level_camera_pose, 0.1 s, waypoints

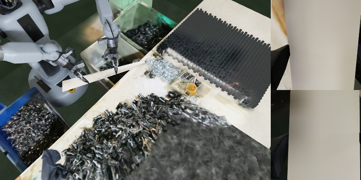R -331 1063 624, 57 80 -19, 32 -43 -84, 78. L -145 1063 695, 2 88 -47, -31 45 84, 78. Camera 1095, 0 89 45, 100 0 0
R417766406557580481532457416078 L464766424502588453469545584078

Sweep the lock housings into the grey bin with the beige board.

R419765407559580487540457419037 L463764429507588454461545580037
